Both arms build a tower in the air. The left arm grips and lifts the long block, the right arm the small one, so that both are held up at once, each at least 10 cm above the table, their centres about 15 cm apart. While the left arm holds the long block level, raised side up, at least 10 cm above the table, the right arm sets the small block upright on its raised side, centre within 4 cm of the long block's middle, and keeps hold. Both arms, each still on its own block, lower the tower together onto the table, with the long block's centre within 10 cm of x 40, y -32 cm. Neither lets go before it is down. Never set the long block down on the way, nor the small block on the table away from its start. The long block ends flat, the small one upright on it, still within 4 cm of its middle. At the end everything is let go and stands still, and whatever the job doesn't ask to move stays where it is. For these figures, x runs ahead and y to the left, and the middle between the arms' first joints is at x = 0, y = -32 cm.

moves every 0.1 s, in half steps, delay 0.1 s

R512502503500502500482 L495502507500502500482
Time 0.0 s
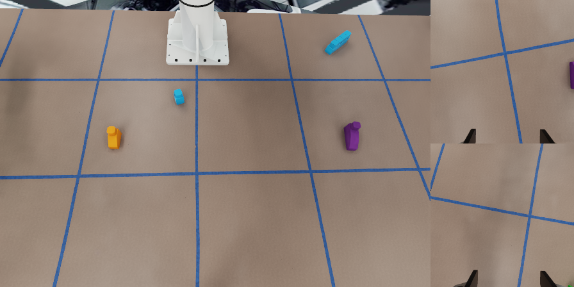C567 R311639329502599488402499479087 L697638352506600499401506515088

R523504507502506501482 L492504514502502501482
R535504510502508501482 L487504521502504501482
R540506512504510502490 L484506524503506499490
R544506514504512500491 L482506527503506499492
R546508514504512500500 L482506529503506499500
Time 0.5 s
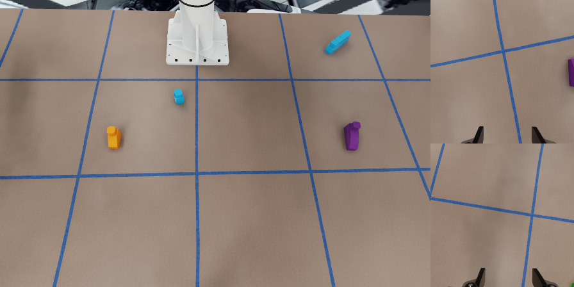C567 R315640330501599489402499482069 L696639355506600499402506517070

R548508515504512500500 L482506529503506499500
R546508514504512502500 L482506527504506500500
R546508514504512502500 L482506527504506502500
R546508514504512502500 L482506527504506502500
R548508515504512500500 L482508529504506502500
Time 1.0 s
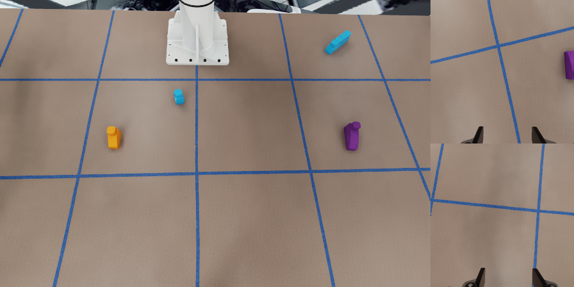C567 R321641332501600491401500488069 L694640358506600501402506520070

R548506515504512500500 L480508528503508499500
R548506515504512500500 L480508528503508499500
R548506515504512500500 L480506528503508499500
R549506513504512500500 L482506529503506499500
R549506513504512502500 L482506527503506499500
